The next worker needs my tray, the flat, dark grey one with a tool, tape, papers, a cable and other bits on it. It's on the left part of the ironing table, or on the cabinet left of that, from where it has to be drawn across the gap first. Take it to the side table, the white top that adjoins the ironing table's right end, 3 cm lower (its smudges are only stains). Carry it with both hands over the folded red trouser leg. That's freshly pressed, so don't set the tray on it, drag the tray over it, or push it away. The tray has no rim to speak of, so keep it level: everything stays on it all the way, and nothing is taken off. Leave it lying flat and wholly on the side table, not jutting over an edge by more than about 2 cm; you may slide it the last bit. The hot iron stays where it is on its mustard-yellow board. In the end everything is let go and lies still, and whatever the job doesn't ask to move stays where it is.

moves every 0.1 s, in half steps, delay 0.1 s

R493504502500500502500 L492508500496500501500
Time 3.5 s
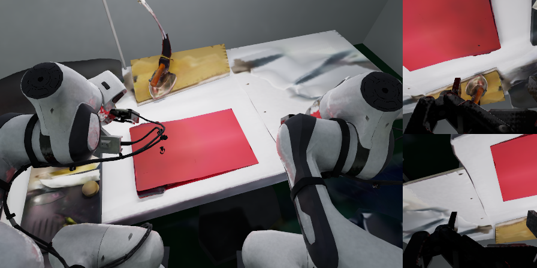C555 R575645361503588547400503502088e548602213 L439646369502588547400499506088e438602219

R484506504499498504500 L483514502494500501500
R465516510496496507500 L458532504485500501500
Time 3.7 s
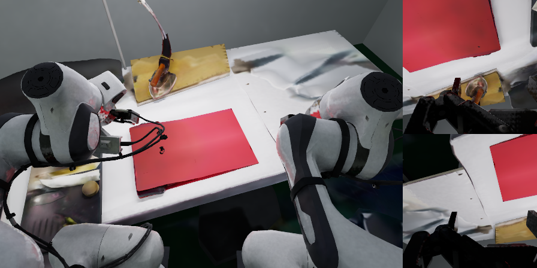C555 R574645361502588547400502502088e549602213 L438647368502589546400500506088e439601219

R451520515495496511500 L441544504481502502500
R427532519494494515500 L417562502473502502500
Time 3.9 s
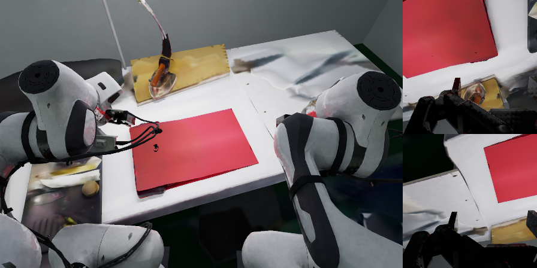C555 R570647362499589545400499500088e550601214 L433651368502591540400500506088e439598223

R412536524494492517500 L405570499468500503500
R388546528491492518500 L385580492465502502500
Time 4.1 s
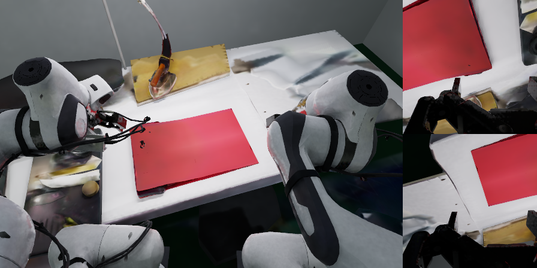C555 R562651364492590543400493498088e554598216 L425659368502595530400500507088e439592230

R375550531491492518500 L377584488465502502500
R363554530492492515500 L375584482467502498500
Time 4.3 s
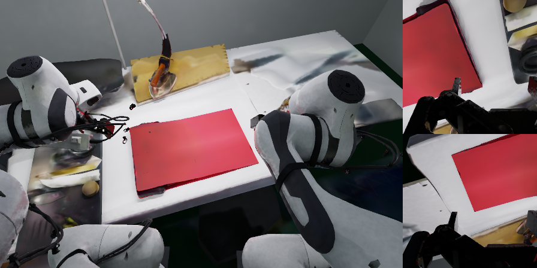C555 R549656366485591539401486495088e558594221 L412668367502598517400500507088e438585240

R359554527495494513500 L380580479471502499500
R356554524495496513500 L383574473474504498500
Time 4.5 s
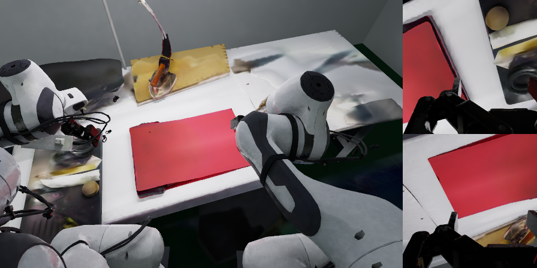C555 R535662369479591536402481492088e561589228 L399677364502600506400502508088e436580252

R354554524495496511500 L384570469478504497500
R350554523496496509500 L391566467483504494500
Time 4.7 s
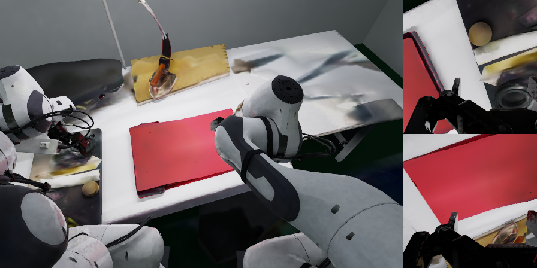C555 R519668371474591534403476491088e562584236 L387685361503600496400503509088e435577263

R344554521496496509500 L397564466486504490500
R345556520497496512500 L403558466490504489500
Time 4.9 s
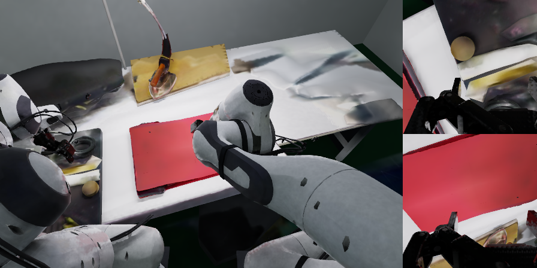C555 R503674373471590532404473490088e560579248 L375692357506599490401507510088e433575274

R345554518497496512500 L403554468492506490500
R344556513498498510500 L412550466499508487500
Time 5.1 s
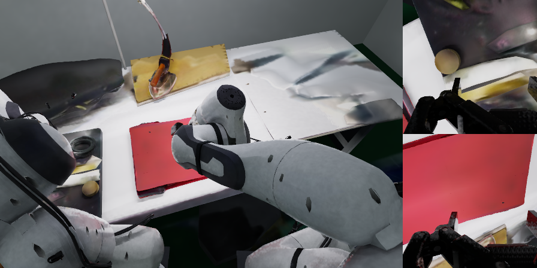C555 R486680374467590530406469488088e555575260 L365698352509599486401511511088e431576286

R341554510498498510500 L414548462501510486500
R341552508497498512500 L423542462506510483500
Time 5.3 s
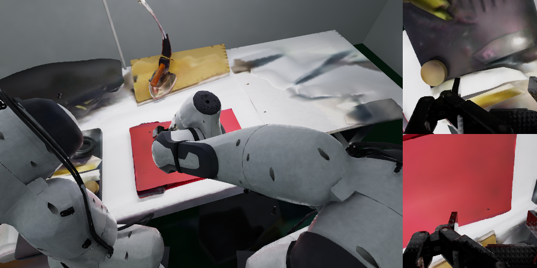C555 R470686375463589528407465488088e549574273 L356704348513598485402515514088e430578298

R344552507499498514500 L430538466509512482500
R346550505499498514500 L437532470515514479500
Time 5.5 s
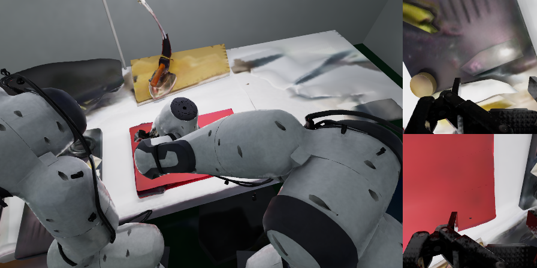C555 R453692375459587527409461487088e542576286 L348708344519597487404521519088e427581307

R346552499498498516500 L442530469518516478500
R354548497500498518500 L453524474522518477500
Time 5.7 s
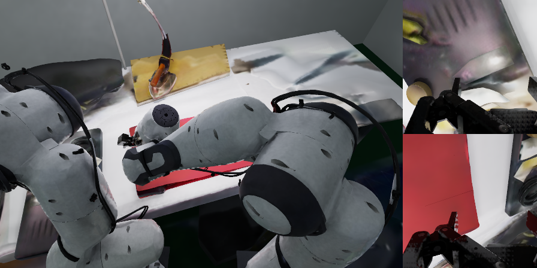C555 R432699375453584525412455487088e533582300 L340712339527596492408528527088e420586314

R361546495499498520500 L461520482527520476500
R379540491499498520500 L472516489526520478500
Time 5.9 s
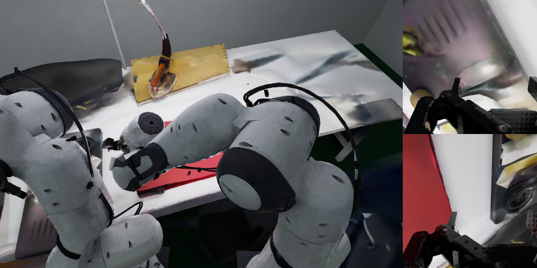C555 R421702374448582525415450486088e527586306 L337714337533594497412532535088e415589316

R393534492499500520500 L476512488526518478500
R415526494500500518500 L486508497523516481500
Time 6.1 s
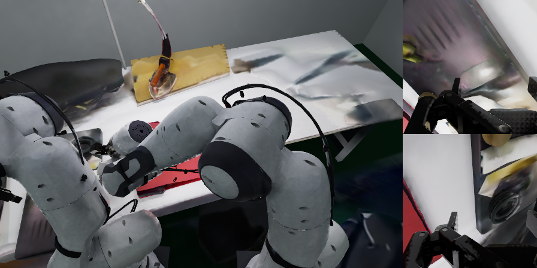C555 R409707373442578524419443486088e521593313 L334715335541591503418535544088e409593317

R424522490500498516500 L490506498523514483500
R442514492501498515500 L496504501518514486500
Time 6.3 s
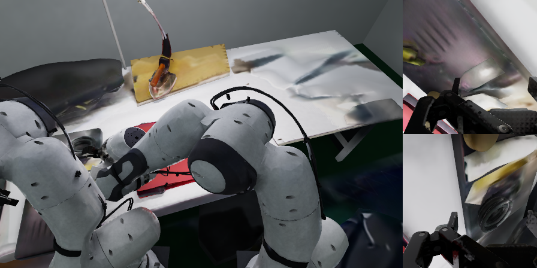C555 R400710371437574524423438486088e516598317 L333716334547588509423537552088e404596317

R454512495501498513500 L496502501515510487500
R472508495500498508500 L498502501510506492500
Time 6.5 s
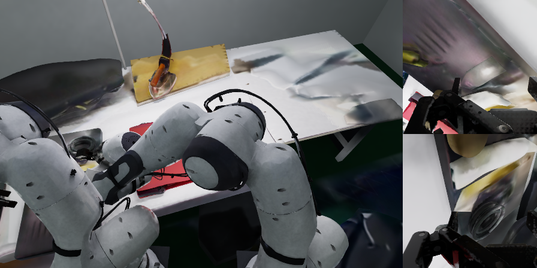C555 R394711370433571524426435485088e514603320 L333716334552585512427537558088e400598316

R482504498501500506500 L498502501507504496500
R494500501
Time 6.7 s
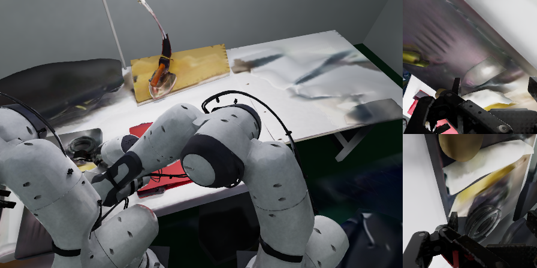C555 R392712370431569523428433485088e513605322 L333716334554583513429536561088e399600316

hold
hold
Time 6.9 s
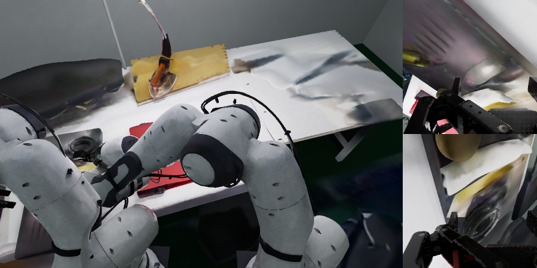C555 R391712370431568524428432485088e512606322 L333716334555583514430536562088e398600316

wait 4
R496510499 L504508501
R494518499 L506518501
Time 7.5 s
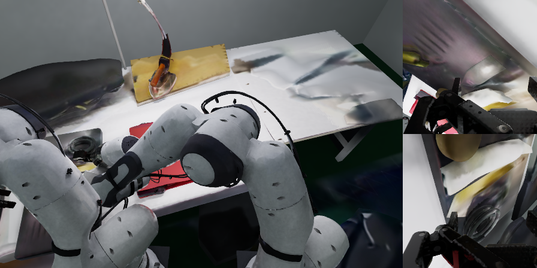C555 R391712370431568524428432485088e512606322 L333717334555582514430536561088e398600316

R492534500 L510536500
R492540500 L510544500
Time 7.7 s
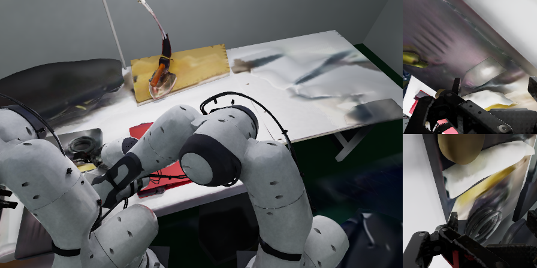C555 R391715370431568523428432485088e511608323 L333719334555582514430537561088e398601316

R492552500 L508554502
R492558500 L506558501
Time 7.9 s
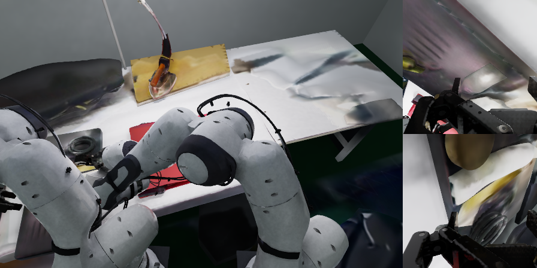C555 R390720369431568523428432485088e510611325 L335724334555582514430537561088e397603317

R491548502 L508550502
R489532501 L510534502
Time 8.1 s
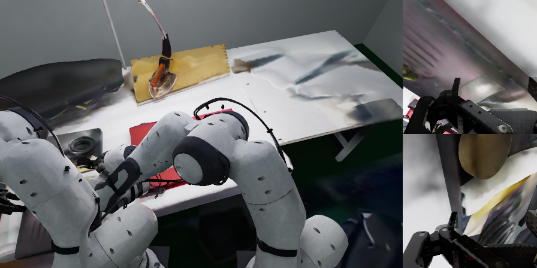C555 R389726369431568524428432485088e508616326 L335730334555582514430537561088e395605319

R488514499 L508514502
R488508497 L508510500
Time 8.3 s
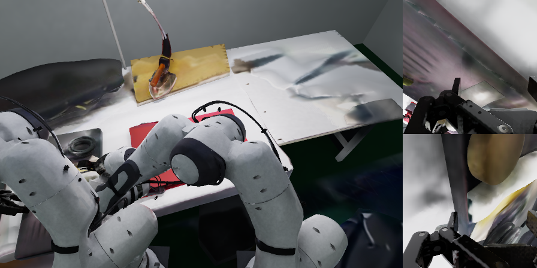C555 R388729369430568524429432485088e506618327 L336733335555582514430537561088e395606319

R490506500 L510506500
R492504500 L512502503
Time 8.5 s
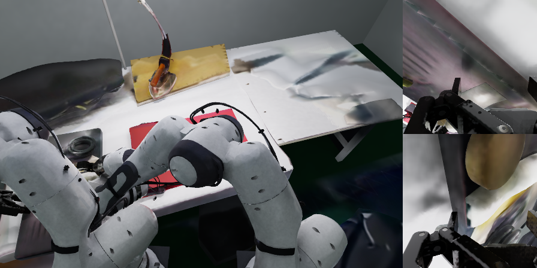C555 R387729369430568524429432485088e505619327 L337734335555582514430537561088e395606319

R492502498 L509498504
R491500496 L511498505500502500500
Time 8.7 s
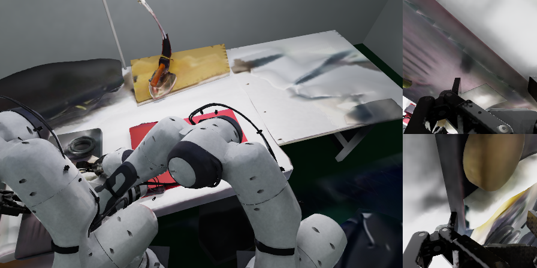C555 R386730369430568524429432485088e505620327 L337734335555582514430536561088e395606319

R487498493498502500500 L515498508
R483498492 L518496509500506498500
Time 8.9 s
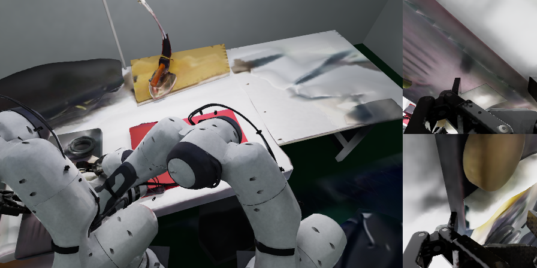C555 R386730369431568524428432485088e504620326 L337734335555583514430536561088e395605319

R480494489498504500500 L522496512
R477492486 L526494513
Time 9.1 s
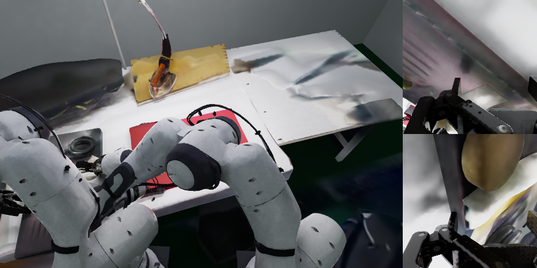C555 R386730369431568525428432486088e503619325 L337734335554583513430536562088e395605319

R475488484 L528490513501504496500
R475482484 L530486512
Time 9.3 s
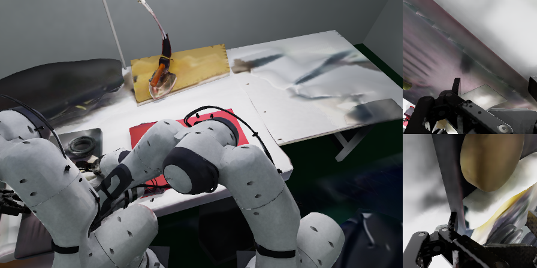C555 R386730370432569526427433487088e502619324 L337734335554584513430535562088e396605320

R475474484 L530478512503504495500
R475468484 L531476510503502495500
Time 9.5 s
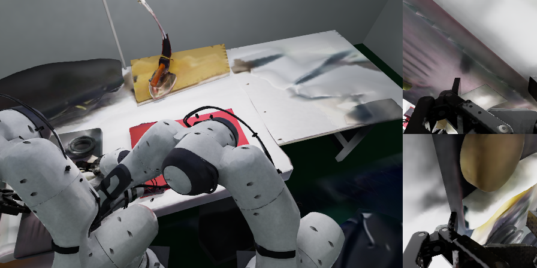C555 R386730370433569526427433488088e502619323 L337734335553584512430535563088e396605319

R476460482501500504500 L531472508505502495500
R476458482 L531470508506504493500
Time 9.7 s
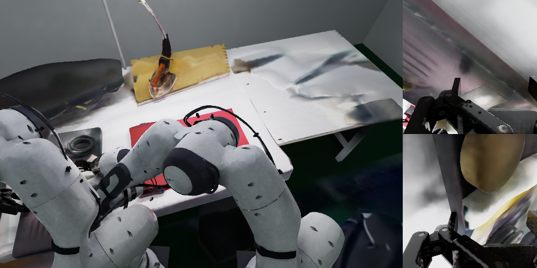C555 R386728370433569526427433487088e502617322 L337731335552584513430534563088e397603318

R476454482 L531468510508504494500
R475452484501498504500 L531466510508504494500
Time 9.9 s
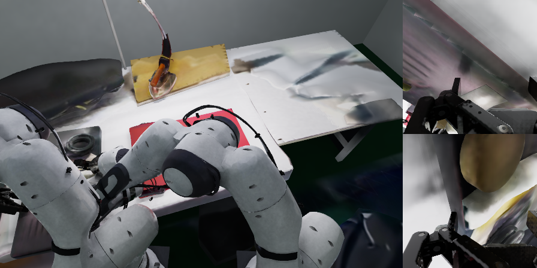C555 R386726370433569527426433487088e503615321 L337729335552584514430533564088e398602317

R477450484 L533464510510504494500
R476450482 L531464510510502494500
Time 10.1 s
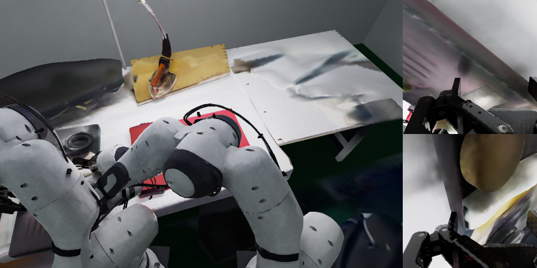C555 R386722370433569527427433487088e503613320 L337726335552584516430531564088e398600316

R476452480501498504500 L531464508508502494500
R476452482 L531466510505504495500
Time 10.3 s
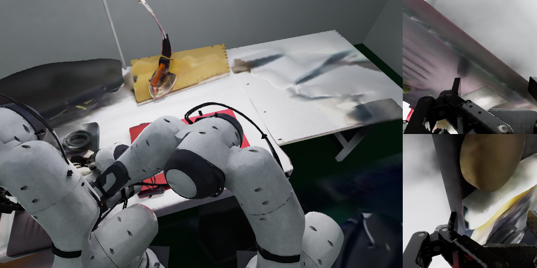C555 R386719370433569527427433486088e504611319 L337723335552584518430529565088e399598314

R478460482 L531470510503504495500
R478464482 L533474510503504495500
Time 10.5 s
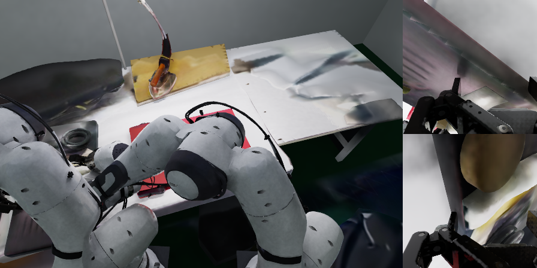C555 R386716370432568528427433486088e505609318 L337721335551584519430528565088e400597313

R476472482 L531484510504504493500
R476478482 L531490510502504492500
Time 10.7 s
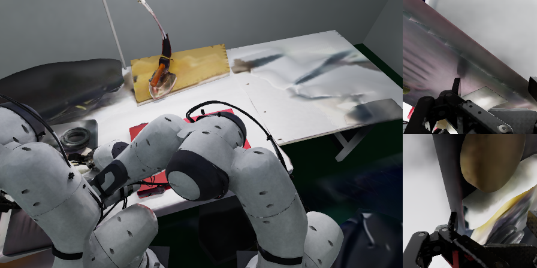C555 R386715370432568528427433486088e505608317 L337719335551584520430528566088e401596313

R475482484 L531494510502504492500
R475482484 L529494509501504494500
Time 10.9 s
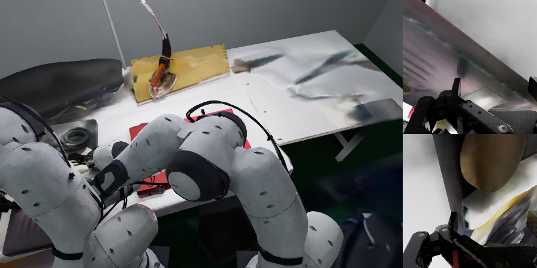C555 R386715369433569527427434486088e505608317 L337719335551584520430528566088e401596312

R473480483 L528492511501504494500
R473480483 L528492511501504494500
R473480483 L528492511501502494500
R473480483 L529492509502502492500
R475480484 L529492509504504493500
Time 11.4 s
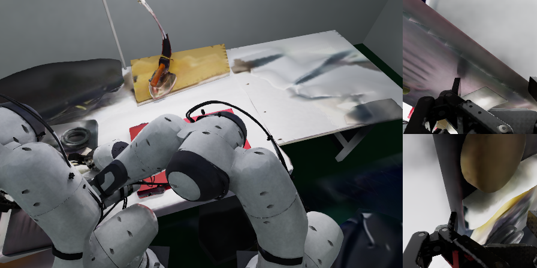C555 R386715369433569527427434486088e505608317 L337719335551584519430528565088e401596313

R475480484 L530492512504504493500
R475480484 L530492512501502494500
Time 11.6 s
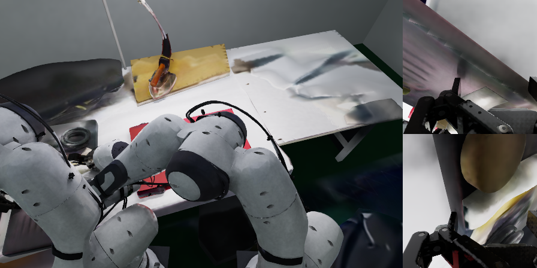C555 R386715369433569527427434486088e505608317 L337719335552583519430528566088e401596312

R475480484 L530494513501502494500
R475480484 L528494511503504495500
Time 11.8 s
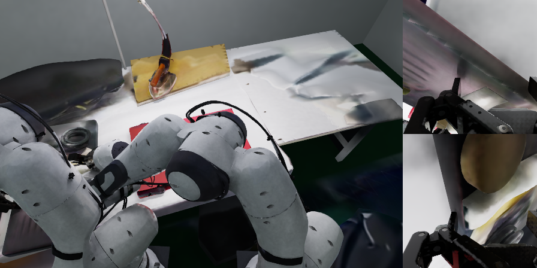C555 R386715369433569527427434486088e505608317 L337719335551584519430528565088e401596312

R475480484 L528494511503504495500
R475480484 L528492511502502492500
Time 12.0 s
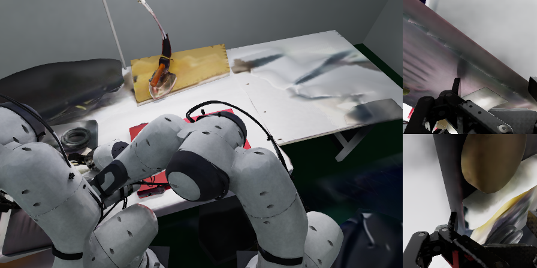C555 R386715369433569527427434486088e505608317 L337719335551584519430528566088e401596313

R479480485 L534492512502502492500
R484478488 L540490514504502493500
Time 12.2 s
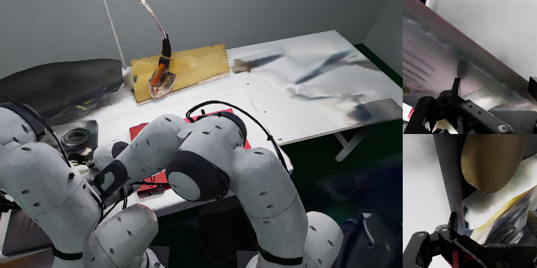C555 R386715370433569527427434486088e505608317 L337719335552583519430528565088e401596312

R498474491 L553488519503504495500
R505472495 L563486522503502495500
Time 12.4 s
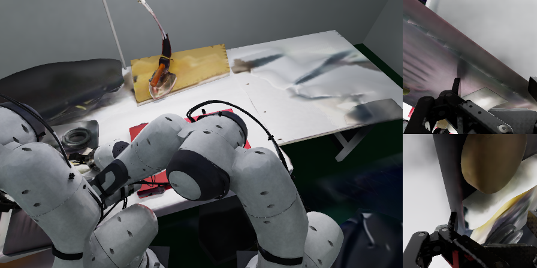C555 R387715370433569528426434486088e506608318 L338719336552583520430528565088e402595312

R517470498 L574484524501502494500
R521470499501496506500 L579484523501502494500
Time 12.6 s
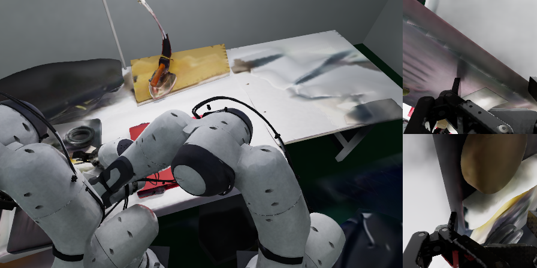C555 R391714372433569528426434486088e509606319 L342718337552583520429528565088e405593311

R531468501501498506500 L590482528501502494500
R538466505 L600482531501502494500
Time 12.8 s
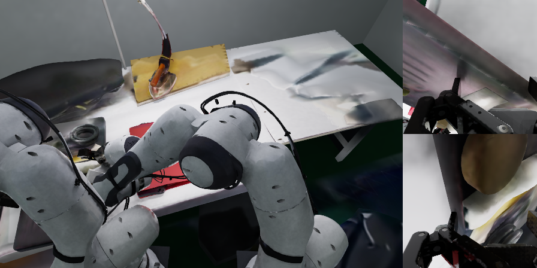C555 R396713374432568528427433486088e514604322 L348717339552583520429528565088e408590310

R548464508 L611480534
R551462509499500504500 L615478534503502495500
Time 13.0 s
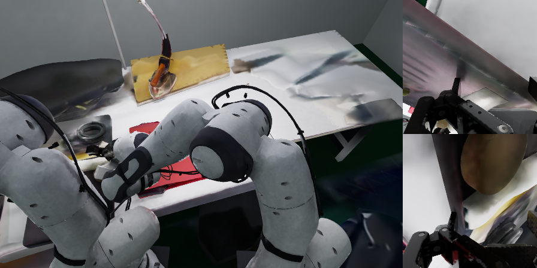C555 R406711377433568528427434486088e521601324 L357715342551583520429528564088e414585306

R560464515499504506500 L624478539503500495500
R563464513499506506500 L628480540
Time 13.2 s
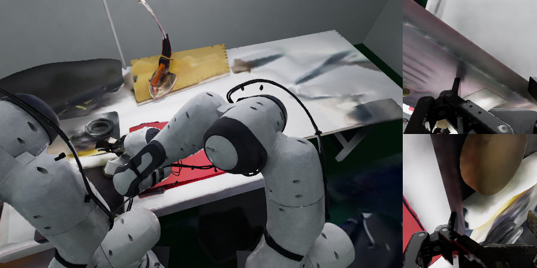C555 R413709380433568530426434487088e526599325 L364713344551583521428528564088e418582302

R567472519499506506500 L633486545
R570476523499508504500 L638490550501504494500
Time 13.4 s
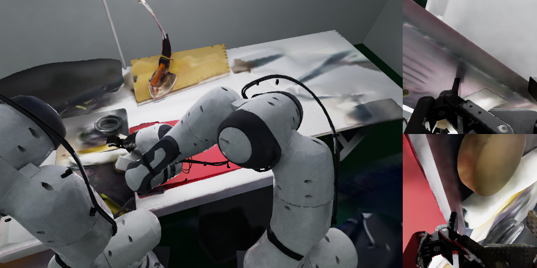C555 R423708384434568532426434490088e533597326 L374712348551583522428528563088e424579297

R569480527499512504500 L637496552
R571480528499514506500 L637496552
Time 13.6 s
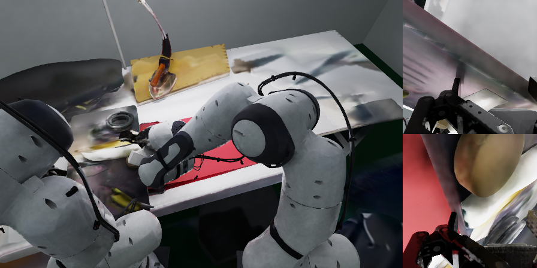C555 R434707390436569535425434493088e540595327 L386712352551583522428528563088e428577293

R571482528499514506500 L637494552
R573484528499514506500 L639494553
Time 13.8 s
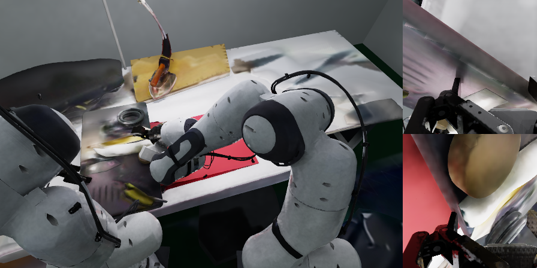C555 R445707395439568539425434498088e545593326 L397712357551583522428528563088e432576290

R573484530499516504500 L639494553
R571484530499516504500 L637494552
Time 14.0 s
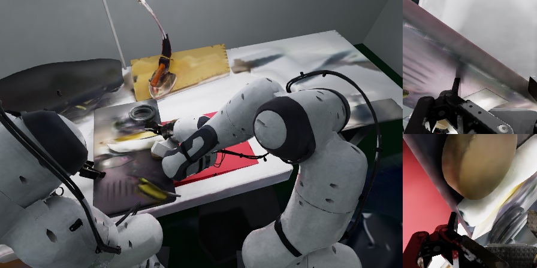C555 R457707400441568543425434503088e551592326 L408712362552583522428528563088e435575287

R571484530499518506500 L637492552503502497500
R573486530499518506500 L639492553
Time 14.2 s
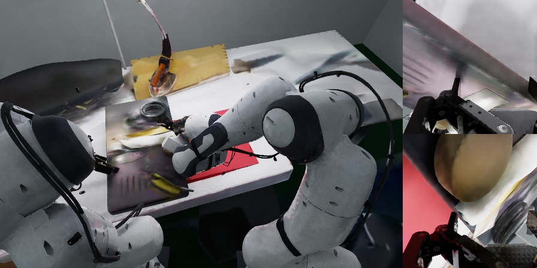C555 R469707406445569548425434509088e556591325 L419712367551583522428528563088e438575286

R572488532499516504500 L640492549
R570488534499516506500 L640492551
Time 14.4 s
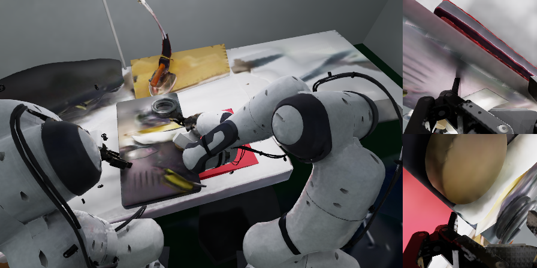C555 R481706411449568552426434515088e560591324 L431712372551583523427527563088e440574286

R568488533499514506500 L638490548501502496500
R569490531499514506500 L641490547
